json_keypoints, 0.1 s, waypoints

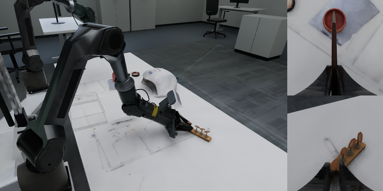R 449 -279 27, 78 -43 -45, -49 -87 -1, 10. L 338 324 141, 18 -25 -95, -82 -57 0, 6. Camera 58 -661 458, 42 76 -50, 88 -48 0
{"right": {"points": [355.2, -227.6, 81.0, 456.4, -266.2, 27.3, 442.0, -292.0, 27.0]}, "left": {"points": [316.8, 354.6, 254.8, 327.2, 317.0, 140.6, 348.6, 331.8, 140.6]}}

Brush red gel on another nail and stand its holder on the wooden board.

{"right": {"points": [362.9, -229.9, 77.5, 462.5, -270.5, 23.3, 453.2, -288.2, 23.2]}, "left": {"points": [317.8, 354.7, 255.0, 329.6, 318.8, 140.7, 346.2, 330.0, 140.6]}}
